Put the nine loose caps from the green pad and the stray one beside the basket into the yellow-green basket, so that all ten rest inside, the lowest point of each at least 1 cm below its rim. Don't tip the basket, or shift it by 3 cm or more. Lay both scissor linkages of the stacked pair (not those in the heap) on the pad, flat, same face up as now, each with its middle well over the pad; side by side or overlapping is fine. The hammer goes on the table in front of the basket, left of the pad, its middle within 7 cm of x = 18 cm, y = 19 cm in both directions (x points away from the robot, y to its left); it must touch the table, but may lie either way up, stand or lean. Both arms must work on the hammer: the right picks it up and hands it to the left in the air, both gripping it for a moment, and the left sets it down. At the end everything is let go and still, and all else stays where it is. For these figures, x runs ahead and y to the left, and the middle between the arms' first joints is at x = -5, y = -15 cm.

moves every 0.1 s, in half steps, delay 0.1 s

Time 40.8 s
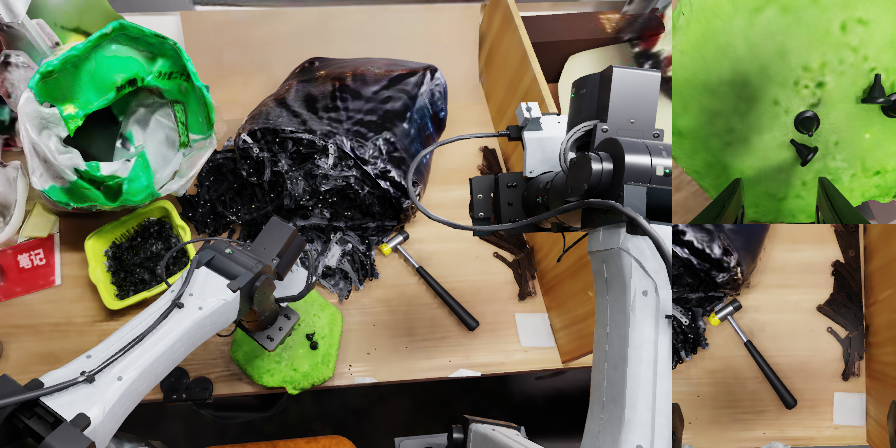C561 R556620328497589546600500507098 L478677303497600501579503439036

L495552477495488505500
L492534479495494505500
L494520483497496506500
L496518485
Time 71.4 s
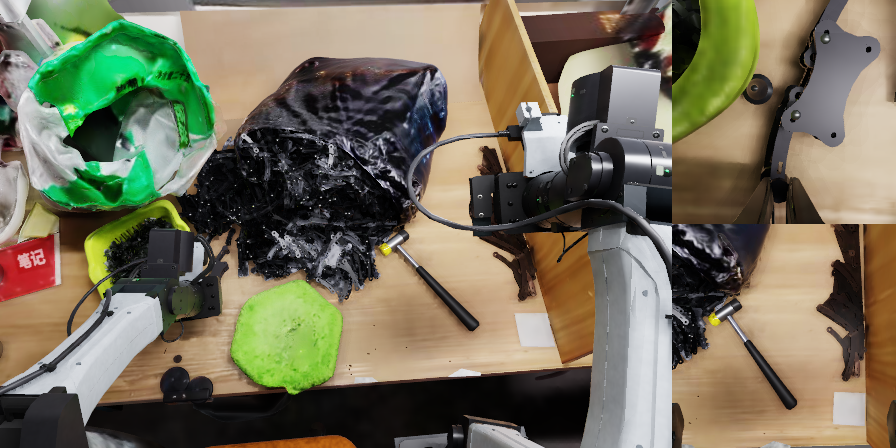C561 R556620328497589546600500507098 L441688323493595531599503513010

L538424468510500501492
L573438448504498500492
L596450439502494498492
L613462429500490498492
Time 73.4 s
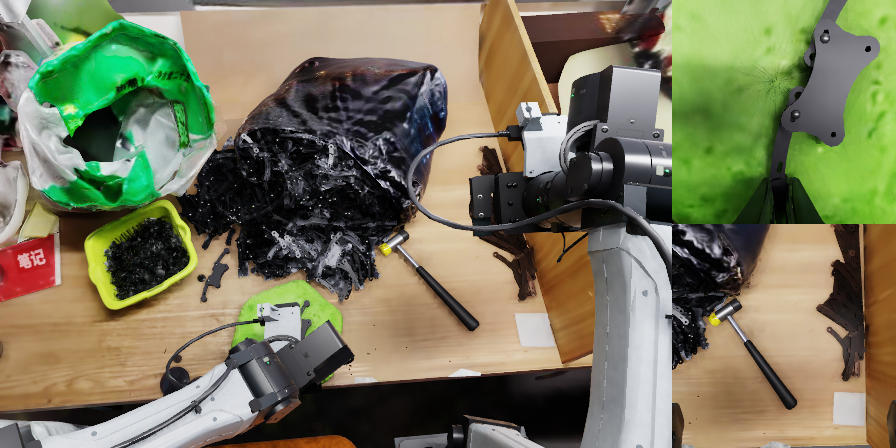C561 R556620328497589546600500507098 L483683293492595530599504513010

hold
hold
L500500500500500500532
L500500500500500500532
L500500500500500500521
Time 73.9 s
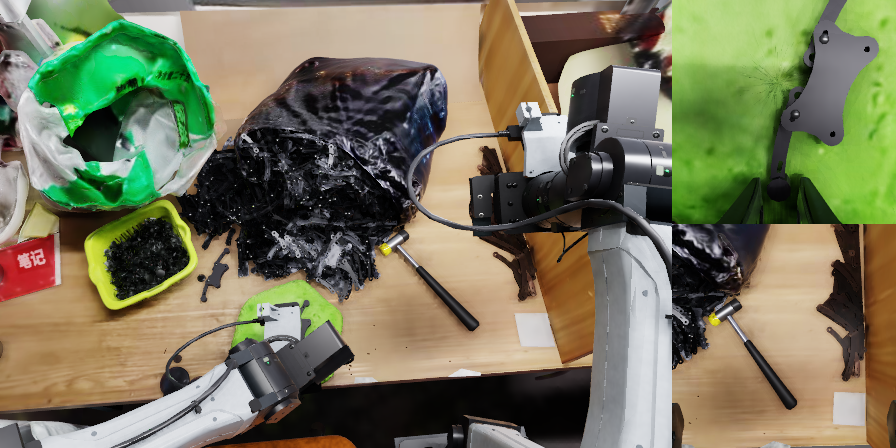C561 R556620328497589546600500507098 L483683293492595531599504513030

hold
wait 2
L489480495
L477460489
L439458521
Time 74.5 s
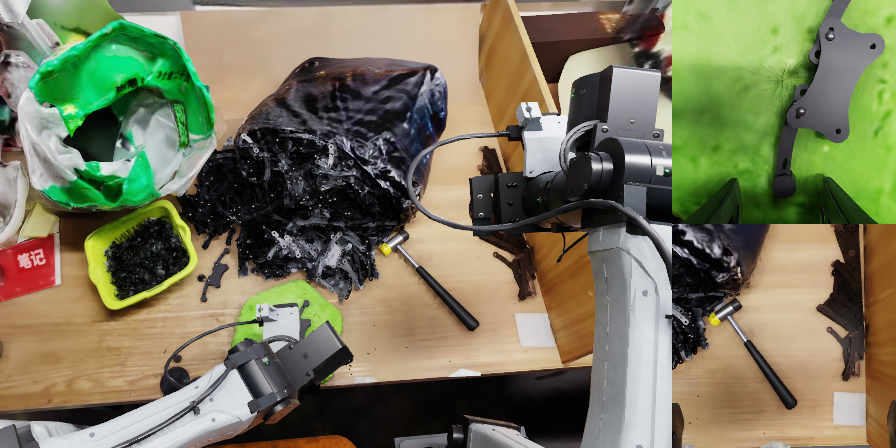C561 R556620328497589546600500507098 L481682292490595530599506513040

L408466559503500492500
L375488584
L368506589496516500500
L374518589494524501500
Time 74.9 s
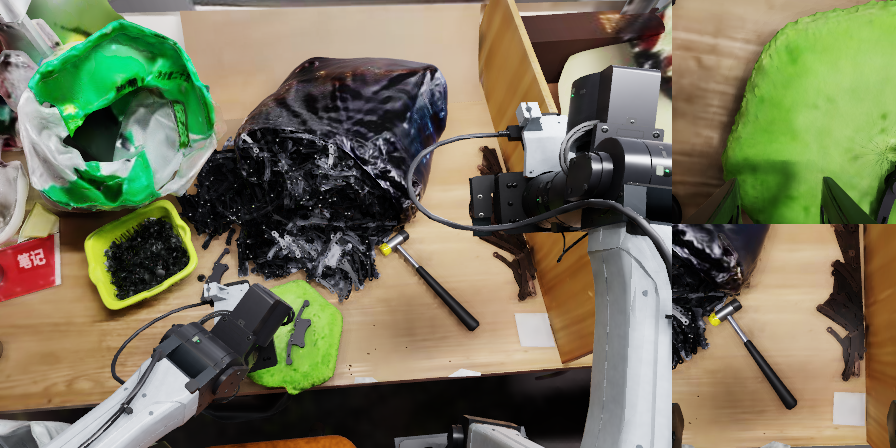C561 R556620328497589546600500507098 L465677300489594531597503523040

L382526588494530499500
L418546579494532499500
L450552579497530496500
L486548567499526494500
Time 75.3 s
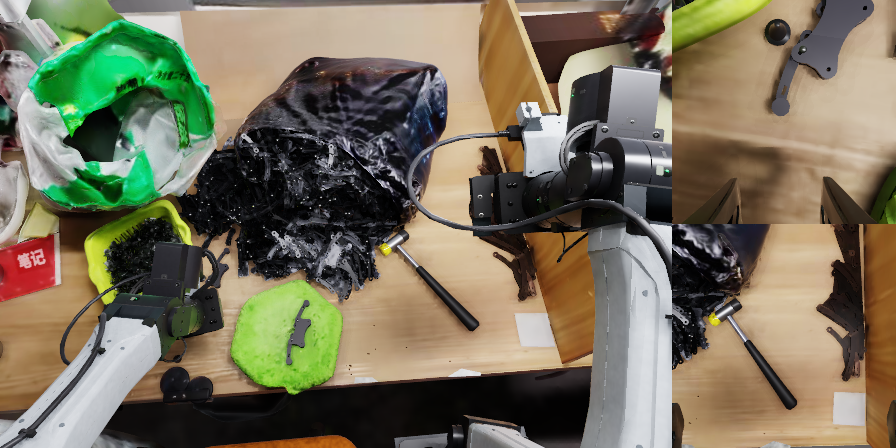C561 R556620328497589546600500507098 L441684316487595529597507522040

L499540558503518494500
L506512547507514493500
L504500531505508495500
L504500517501506494500
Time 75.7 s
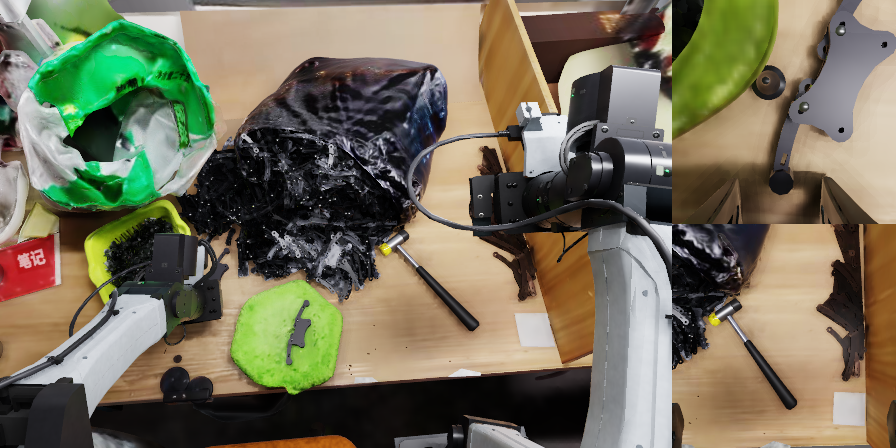C561 R556620328497589546600500507098 L440691322490595529599506515040

L504500517501504494500
L504498517503504494500
L502500514501504494500
L503500510
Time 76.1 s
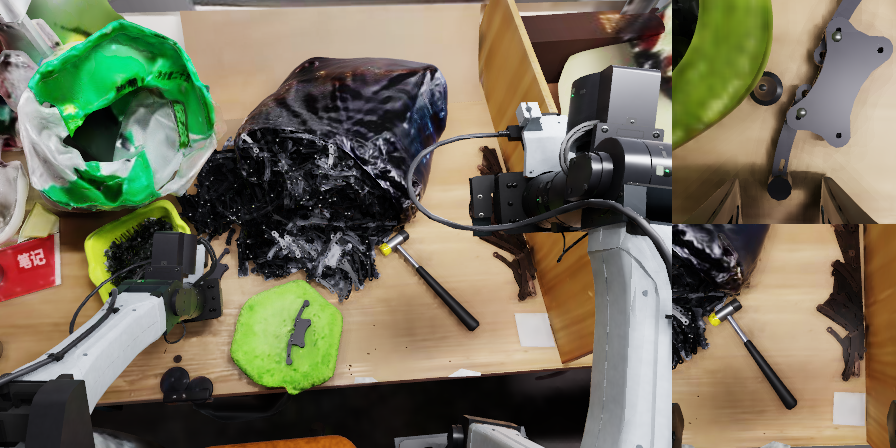C561 R556620328497589546600500507098 L440691323491595529599506514040

L503498508
L503498506
L502498504
hold
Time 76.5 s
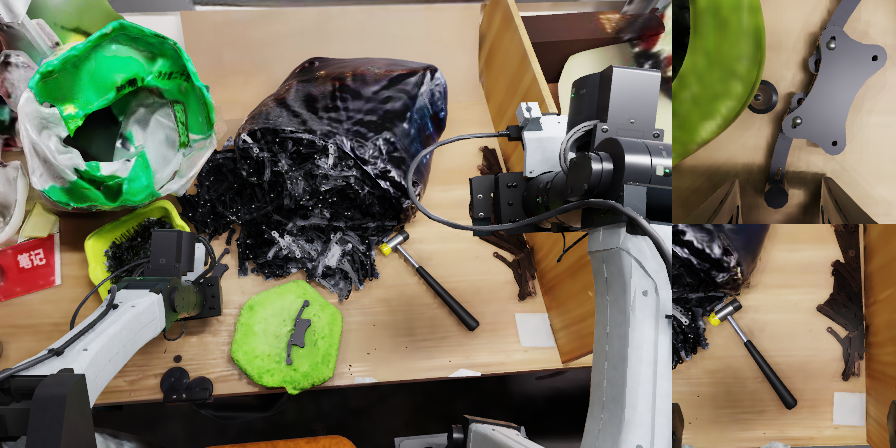C561 R556620328497589546600500507098 L440691324492595529599504513040

hold
hold
hold
L500498502502500500460
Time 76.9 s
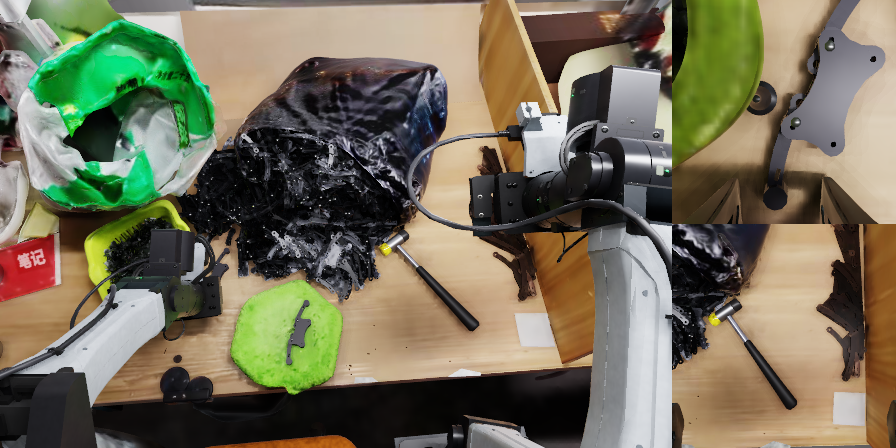C561 R556620328497589546600500507098 L440691324493595529599504512040

L500498502502500500460
L500500500502500500486
L500498500502500500491
L500498500500500500491
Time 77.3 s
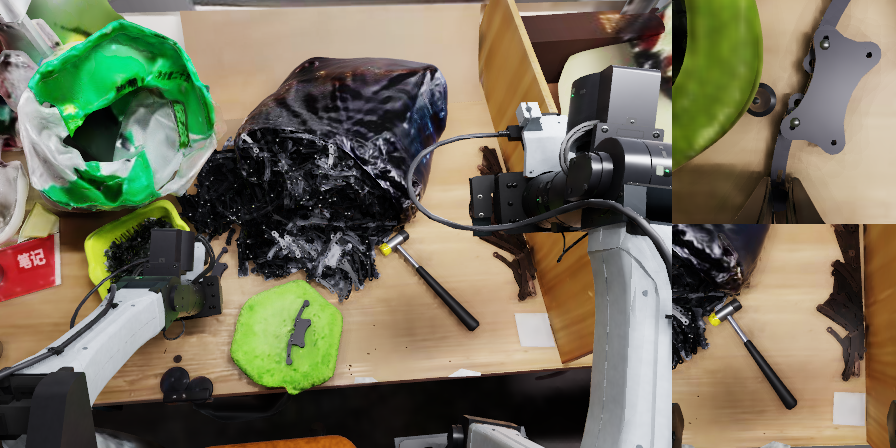C561 R556620328497589546600500507098 L440691324493595530599504512010

L500500498500500500492
L500480498508500501491
L501460494514500502492
L515432478514500502492
L532418455506500503492
L567436426496498502492
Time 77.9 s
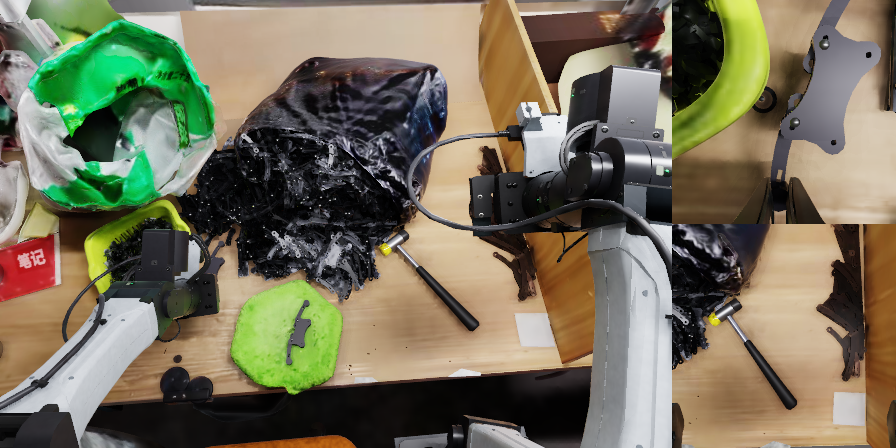C561 R556620328497589546600500507098 L441684322493594534599503512010

L597450415492496499492
L607464412498490500492
L603474414504484500492
L583494430510480501492
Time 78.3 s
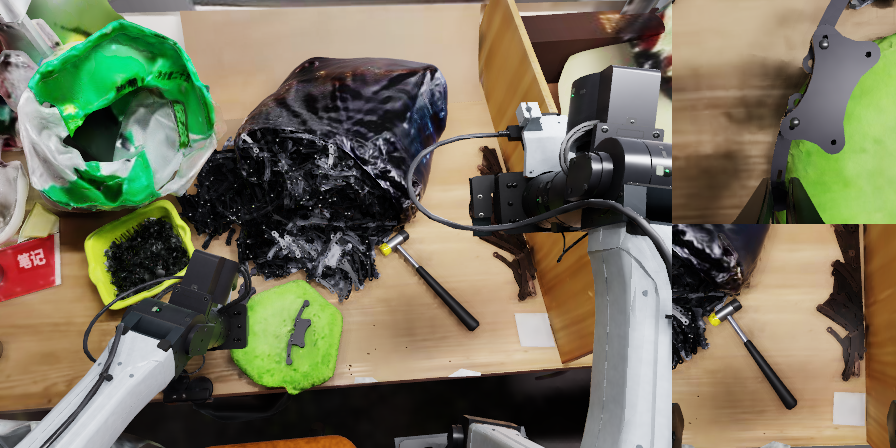C561 R556620328497589546600500507098 L460677306496596527600503503010

L560518439508476501492
L520540464505474505492
L495550487503476504492
L484538498503482506492
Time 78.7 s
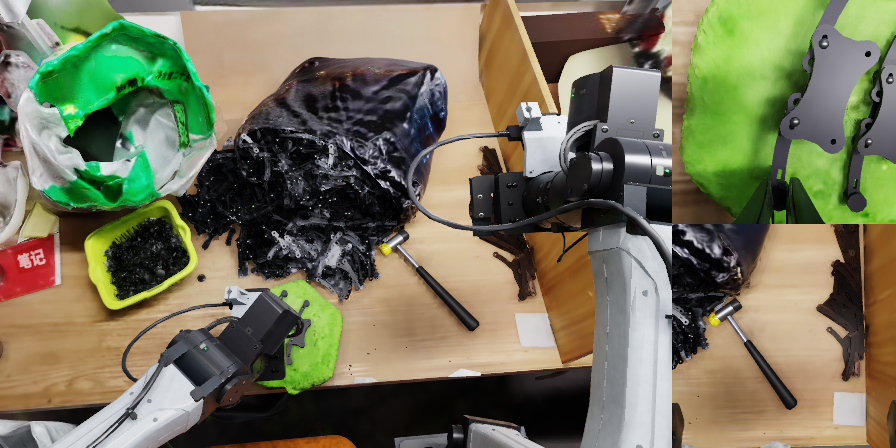C561 R556620328497589546600500507098 L472679297497595530600501507010

L483522494501490508492
L484510496503494506492
L488508497503496506492
L486508496501496506492
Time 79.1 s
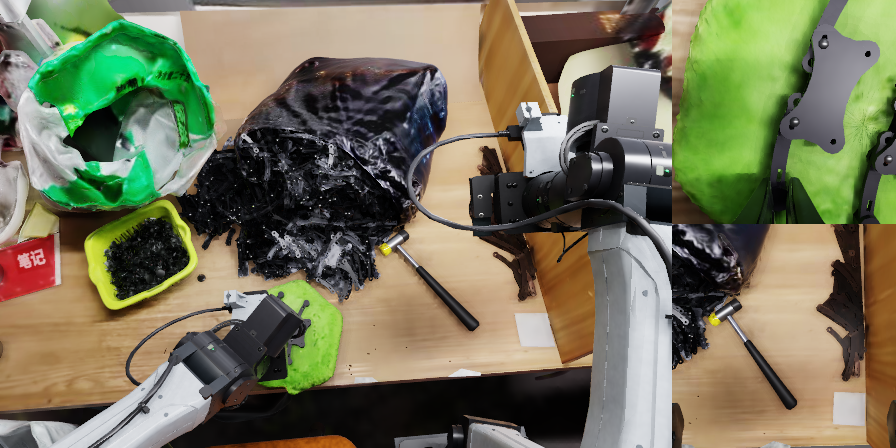C561 R556620328497589546600500507098 L471682298496595529599501511010

L488506497501496506492
L490506497501498506492
L492504497
L496502498
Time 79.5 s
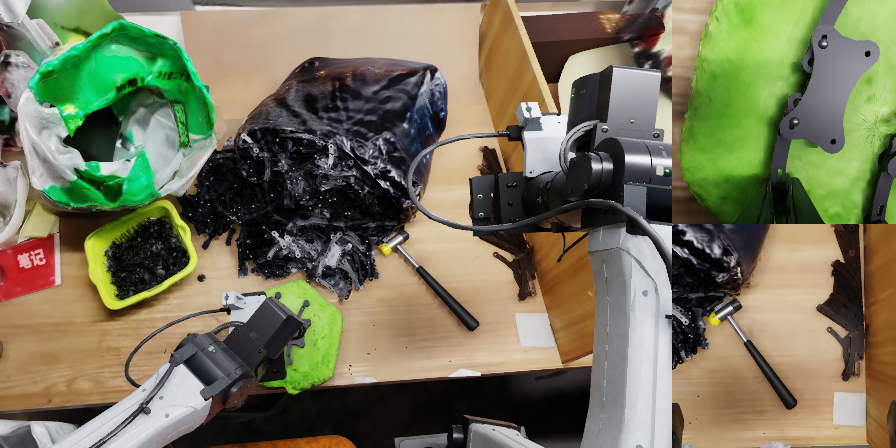C561 R556620328497589546600500507098 L470683297493595530599503512010

hold
hold
hold
hold
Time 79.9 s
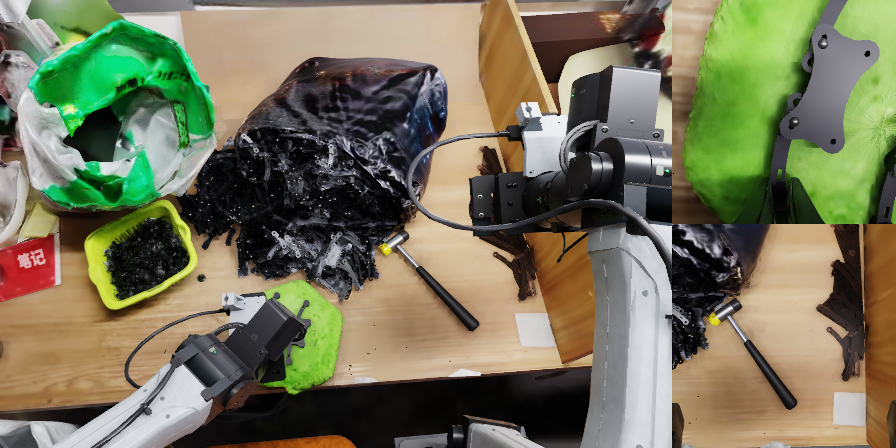C561 R556620328497589546600500507098 L469683297492595530599504513010

R497532496500492500462 L500500500500500500528
R495562489500486500462 L500500500500500500528
R491592479500472502482 L500500500500500500518
R487600474502462502500
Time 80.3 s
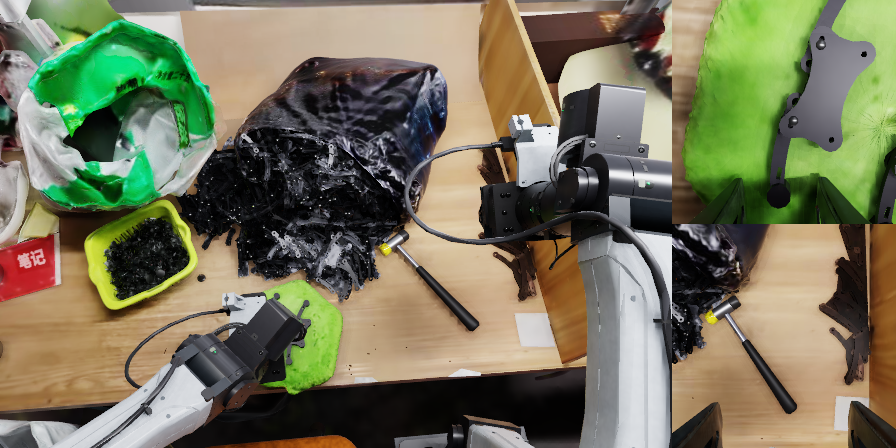C561 R556627328496589546600500510061 L469683297492595530599504513036

R483604474504452502500 L507478509
R477606475504444502500 L512456518502498500500
R475606475503440504500 L493442560520476504500
R475606475505438505500 L472438597539456509500
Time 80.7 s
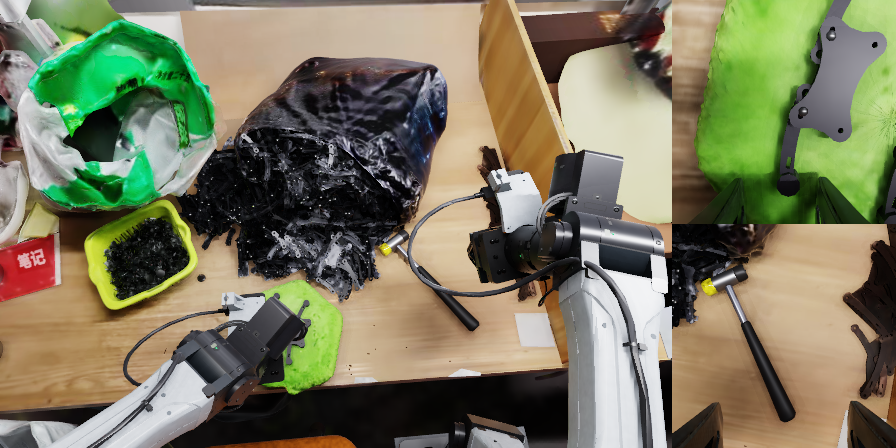C561 R555645324486589544596501528060 L469681297489595529599507513036

R475606477507440505500 L437462603548436520500
R473604477508442503500 L417476605557424525500
R475596477508452503500 L403486603561418528500
R476590479505460505500 L393490600563416528500
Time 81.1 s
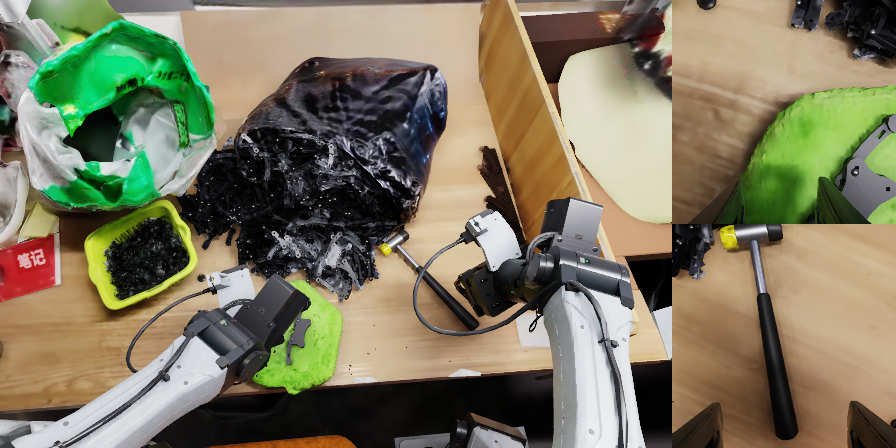C561 R553664320474588540586502552060 L461678311471586542590510542036

R480578481503474504500 L390506589549432524500
R482566484502482504500 L396518580538450519500
R486538486502490504500 L414528558520472515500
R489520491499494506500 L432540532505486513500
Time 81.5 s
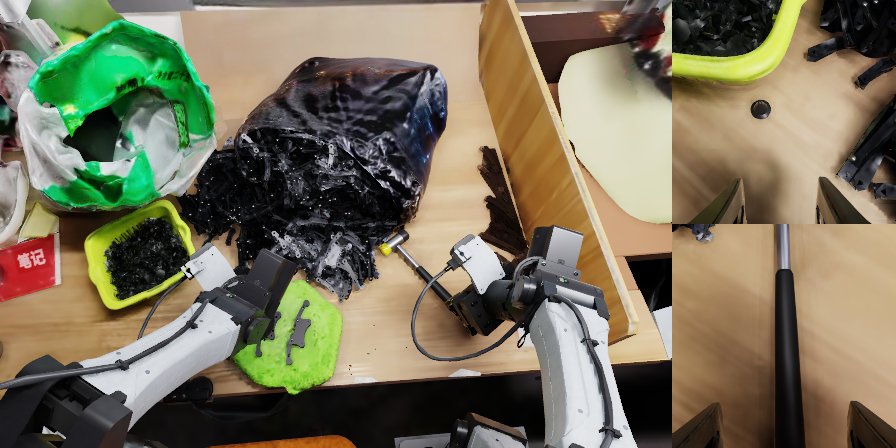C561 R551676317469587539579501562060 L447681327448570550569500572036

R491508495501496506500 L456528513495496511500
R492504497502496504500 L473514503493500509500
R492506497500496504500 L484502500495502505500
R492504497 L486500500
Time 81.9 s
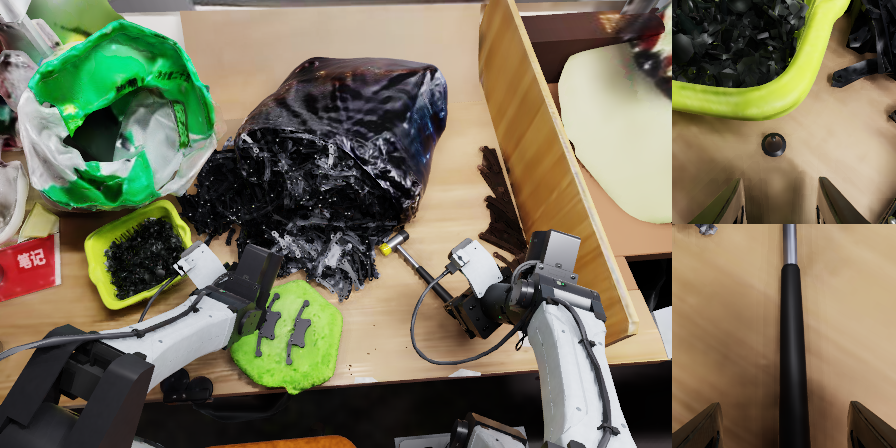C561 R551677317468587538578501562060 L442685330444568548567502574036

R494504497 L486500498
R496504498 L488500501
L492500501
L496498502
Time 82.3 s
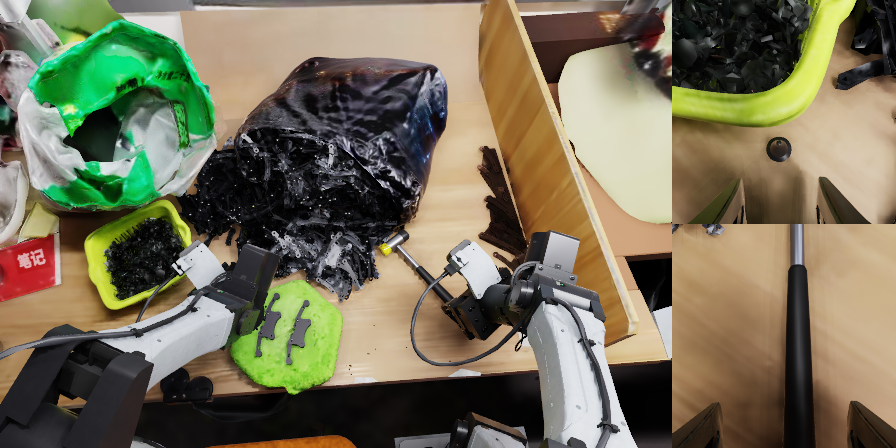C561 R550677316467586538577502564060 L441685330444568548567504574036

hold
hold
hold
L489510509502498500494
L480520518502498500494
